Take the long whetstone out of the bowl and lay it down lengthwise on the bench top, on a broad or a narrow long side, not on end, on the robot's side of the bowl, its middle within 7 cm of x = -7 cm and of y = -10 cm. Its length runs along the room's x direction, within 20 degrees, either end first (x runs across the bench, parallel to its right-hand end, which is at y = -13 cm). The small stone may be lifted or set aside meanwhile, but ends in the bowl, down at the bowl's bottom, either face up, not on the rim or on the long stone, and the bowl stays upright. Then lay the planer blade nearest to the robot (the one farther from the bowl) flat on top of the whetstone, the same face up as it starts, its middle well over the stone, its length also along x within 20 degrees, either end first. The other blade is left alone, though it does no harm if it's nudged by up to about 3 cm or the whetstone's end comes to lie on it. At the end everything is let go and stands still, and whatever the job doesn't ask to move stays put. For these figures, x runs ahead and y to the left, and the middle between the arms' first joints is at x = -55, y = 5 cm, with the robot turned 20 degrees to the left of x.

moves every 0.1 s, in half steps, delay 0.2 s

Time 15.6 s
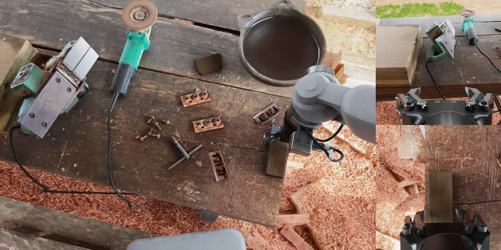C568 R564722322499600496403500522061e620599272 L384687282520560578596502474088e406648141

hold
hold
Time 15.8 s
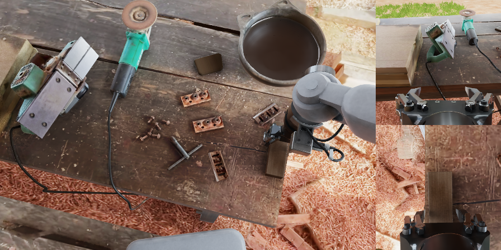C568 R564722322498600497403499523062e621599272 L384687282520560578596502474088e406648141

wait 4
R498486500
R498472500
R493438507
R488412510
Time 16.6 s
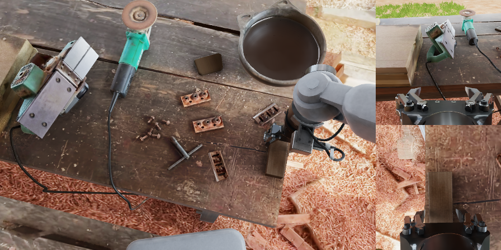C568 R564720322499600496403499523062e621598271 L384687282520560578596502474088e406648141

R458426552502520498500
R434452588504540499500
